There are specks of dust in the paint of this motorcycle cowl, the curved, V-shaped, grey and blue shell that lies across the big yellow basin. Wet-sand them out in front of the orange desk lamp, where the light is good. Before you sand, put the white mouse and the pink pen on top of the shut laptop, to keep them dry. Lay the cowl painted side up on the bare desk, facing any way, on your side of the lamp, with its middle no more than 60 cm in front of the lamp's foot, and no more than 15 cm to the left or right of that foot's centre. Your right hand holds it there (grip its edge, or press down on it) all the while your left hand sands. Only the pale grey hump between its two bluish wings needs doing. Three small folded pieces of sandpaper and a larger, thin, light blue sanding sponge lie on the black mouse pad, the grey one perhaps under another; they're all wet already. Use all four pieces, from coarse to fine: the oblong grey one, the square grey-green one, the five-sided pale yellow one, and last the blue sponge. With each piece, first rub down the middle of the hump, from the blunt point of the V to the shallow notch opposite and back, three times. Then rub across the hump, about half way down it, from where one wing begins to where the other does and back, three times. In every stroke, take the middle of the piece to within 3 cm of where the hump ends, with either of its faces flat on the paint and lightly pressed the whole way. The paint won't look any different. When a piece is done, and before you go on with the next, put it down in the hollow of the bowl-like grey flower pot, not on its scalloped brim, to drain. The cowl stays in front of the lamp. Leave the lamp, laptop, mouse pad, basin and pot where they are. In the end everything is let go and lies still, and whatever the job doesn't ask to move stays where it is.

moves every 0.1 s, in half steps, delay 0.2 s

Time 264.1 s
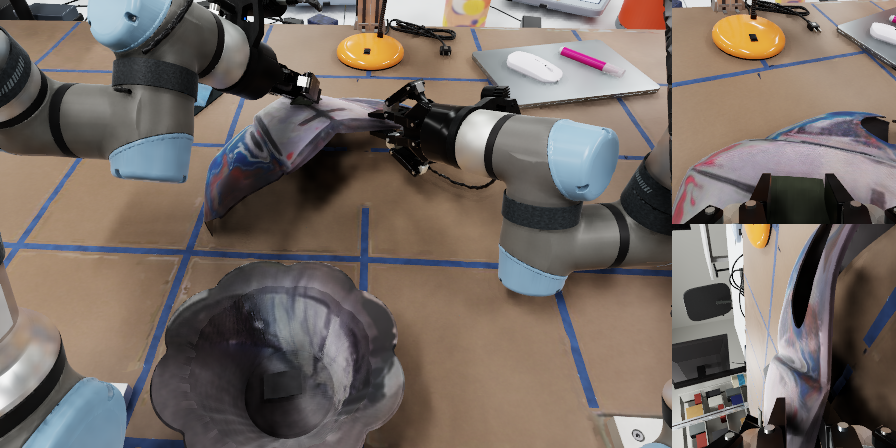C547 R517599390439534571513593466022 L493594402548564560585483450038

R502504498 L482506526496498496490
R502504500 L482506526494498497490
R502504500 L480506526494500497490
R502504500 L484506521
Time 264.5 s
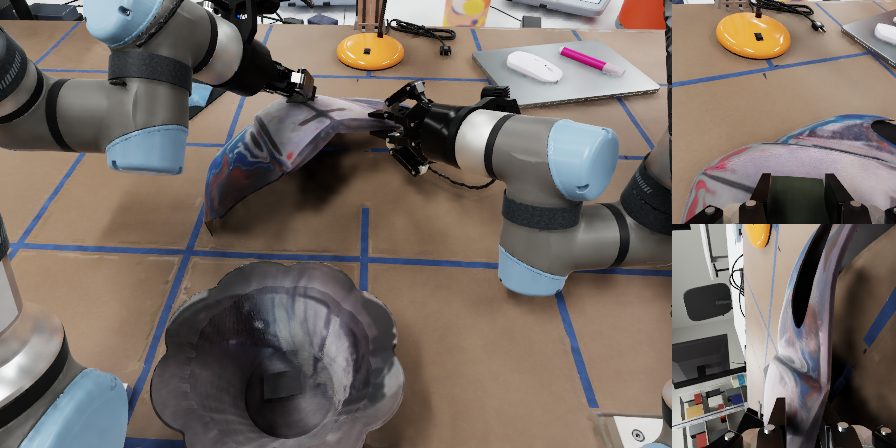C547 R517599390439534571513593466022 L491595404549564558584481450038

R502504500 L484506521496500496490
R502504498 L482506524494500497490
R502504498 L484506521494498497490
R502504498 L482508524494498495490
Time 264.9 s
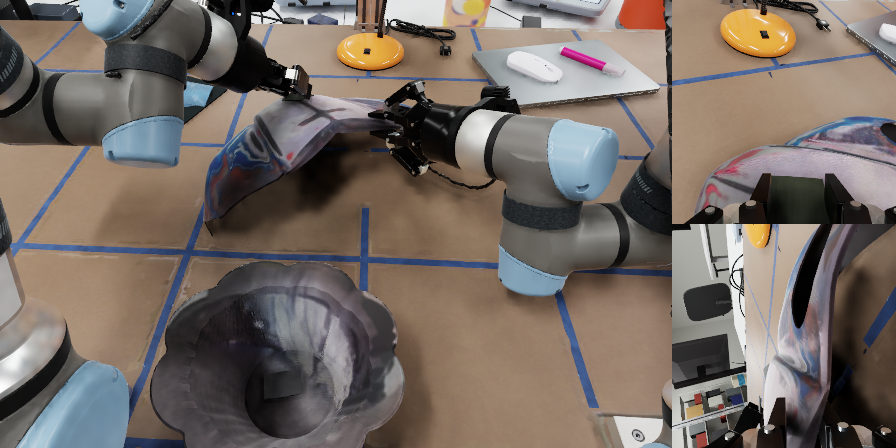C547 R517599390439534571513593466022 L489596407550565557584478450038

R502504498 L482508526492498495490
R502504500 L484506521494500495490
R502504500 L482508524491500493490
R502504500 L482508524489500493490
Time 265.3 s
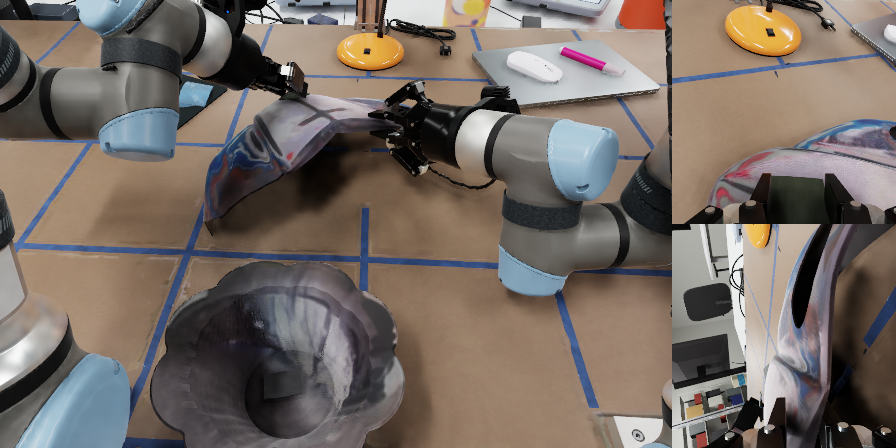C547 R517599390439534571513593466022 L488597409552566555584475451038

R502504498 L486508519491500493490
R502504498 L484508519489498493490
R502504498 L484510521487498491490
R502504498 L485508517489498493490
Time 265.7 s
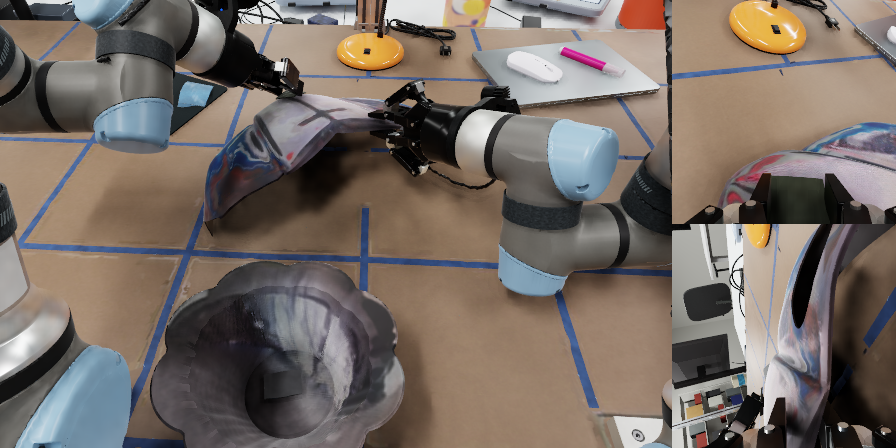C547 R517599390439534571513593466022 L486598412554566552583471452038

R502504500 L486508519489500493490
R502504500 L486508519487500491490
R502504500 L487508517489500493490
R502504498 L487508517489500493490
